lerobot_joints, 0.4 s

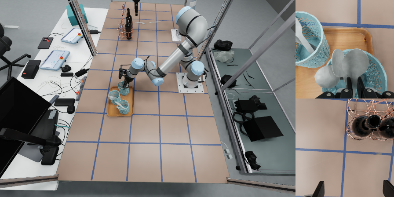R joints 91 -84 85 -95 -93 -4, 556 -245 325, 3 -4 -100, 7 -100 4, 88. L joints -62 -108 -115 -22 79 23, 627 504 107, 42 2 -91, 5 -100 0, 12. Camera 449 1137 1026, -3 -49 -87, -100 -1 4
{"right_j1.pos": 91.2, "right_j2.pos": -83.6, "right_j3.pos": 84.9, "right_j4.pos": -94.6, "right_j5.pos": -93.2, "right_j6.pos": -3.6, "right_grip.pos": 100, "left_j1.pos": -61.6, "left_j2.pos": -108.1, "left_j3.pos": -115.4, "left_j4.pos": -22.2, "left_j5.pos": 78.8, "left_j6.pos": 22.9, "left_grip.pos": 14}

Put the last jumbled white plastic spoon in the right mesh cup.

{"right_j1.pos": 91.2, "right_j2.pos": -83.6, "right_j3.pos": 84.9, "right_j4.pos": -94.6, "right_j5.pos": -93.2, "right_j6.pos": -3.6, "right_grip.pos": 100, "left_j1.pos": -61.7, "left_j2.pos": -108.6, "left_j3.pos": -114.8, "left_j4.pos": -22.4, "left_j5.pos": 78.7, "left_j6.pos": 23.0, "left_grip.pos": 30}
